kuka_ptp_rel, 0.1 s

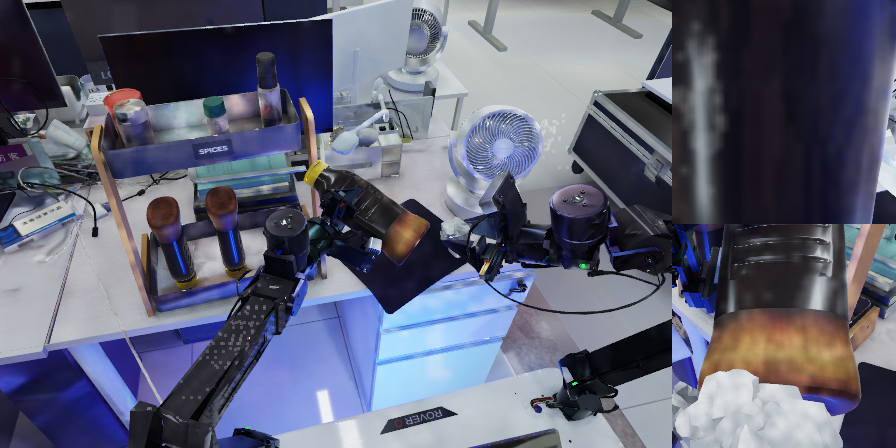R joints 71 50 70 -40 26 9, 165 -68 360, 68 65 -33, 69 -72 1, 44. L joints -32 62 49 15 17 108, 303 65 336, 66 -76 1, 23 19 -96, 56. Camera -286 236 867, 71 -17 -69, -24 -97 0

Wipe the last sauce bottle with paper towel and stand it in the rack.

R: PTP_REL {A1 -2.61, A2 1.21, A3 -2.27, A4 3.70, A5 -2.25, A6 -0.93}
R: GRIP(0.0)
L: PTP_REL {A1 0.09, A2 -0.09, A3 -0.32, A4 0.26, A5 0.13, A6 10.82}
L: GRIP(15.7)
